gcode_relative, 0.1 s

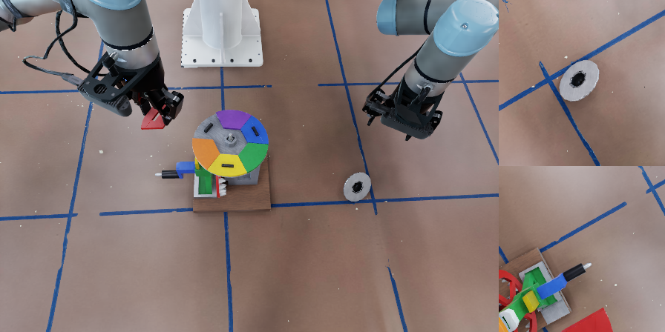R 475 -142 252, 0 0 -100, -51 -86 0, 47. L 492 376 178, -1 4 -100, -52 -85 -3, 88. Camera 863 -5 804, -43 7 -90, 7 100 4

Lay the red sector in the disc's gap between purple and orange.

T1 G91 G1 X1.7 Y13.7 Z0.4 A0.0 B0.0 C-1.1 S8.2
T2 G91 G1 X0.0 Y0.0 Z0.0 A0.0 B0.0 C0.0 S87.4
